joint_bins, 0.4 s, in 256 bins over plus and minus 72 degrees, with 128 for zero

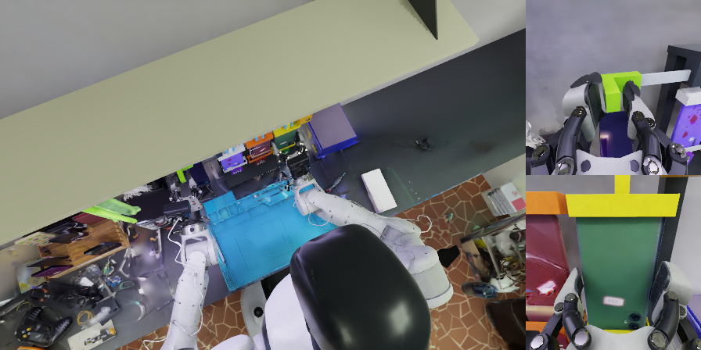R joints -68 -63 45 -95 -58 41 -23, 540 -153 213, 95 0 31, 0 -100 0, 88. L joints -101 50 114 -118 56 24 5, 518 208 324, 95 -19 26, -20 -98 -1, 23. Camera 190 89 1228, 24 -11 -96, -41 -91 0

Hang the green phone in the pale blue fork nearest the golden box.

125 126 133 127 123 126 132 141 128 128 128 128 128 128 128 44
